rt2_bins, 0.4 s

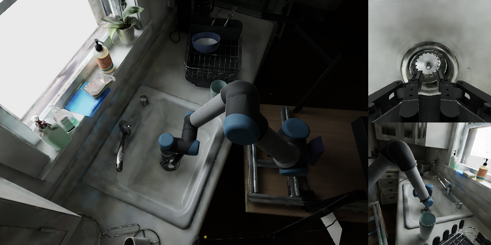R 590 85 -164, 0 0 -100, 50 86 0, 26. Camera 475 498 1142, 3 -45 -89, -100 -8 0

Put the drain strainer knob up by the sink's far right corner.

0 124 129 111 128 128 128 178
